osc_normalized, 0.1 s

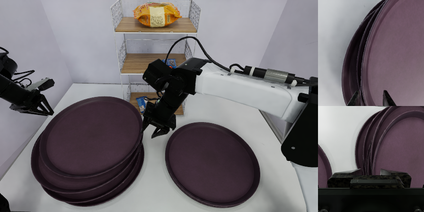R 250 40 179, -9 47 -88, 12 88 46, 37. L 333 410 180, 19 -42 -89, -26 -89 37, 29. Camera -84 5 589, 75 0 -66, 1 -100 1

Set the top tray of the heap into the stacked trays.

[0.001, -0.002, -0.011, 0.000, 0.000, 0.000, 0.21, 0.005, 0.009, -0.014, -0.010, 0.001, -0.003, 0.40]
